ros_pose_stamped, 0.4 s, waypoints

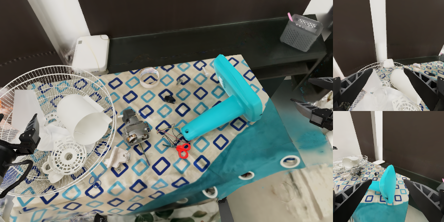R 332 -403 284, 81 46 -35, 51 -86 3, 82. L 456 302 255, 93 -27 -27, -28 -96 0, 82. Camera 104 12 778, 47 -12 -87, -25 -97 0
right_pose: {position: {x: 0.3322, y: -0.4029, z: 0.2838}, orientation: {x: -0.789, y: -0.224, z: -0.555, w: 0.137}}
right_gripper: {position: 0.0824}
left_pose: {position: {x: 0.4556, y: 0.3018, z: 0.2553}, orientation: {x: 0.789, y: -0.111, z: 0.599, w: 0.084}}
left_gripper: {position: 0.0824}

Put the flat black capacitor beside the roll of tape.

right_pose: {position: {x: 0.3330, y: -0.3338, z: 0.2735}, orientation: {x: -0.827, y: -0.390, z: -0.379, w: 0.144}}
